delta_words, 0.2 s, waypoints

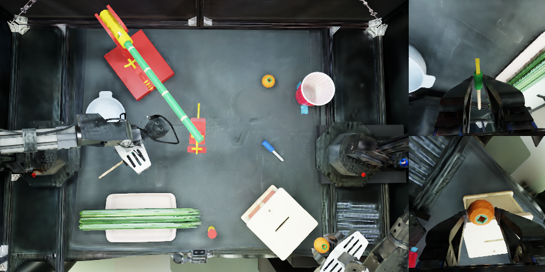R 347 875 -249, -9 100 0, -72 -6 -69, 42. L -200 910 -1, -12 96 -24, 57 -13 -81, 11. Camera 1005, 2 100 6, 100 -2 0

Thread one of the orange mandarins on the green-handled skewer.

R left 23 up 29 away 5 tipnear 1 cw 8 tipleft 2 close 42 L right 15 up 10 near 7 tipnear 5 ccw 7 close 11
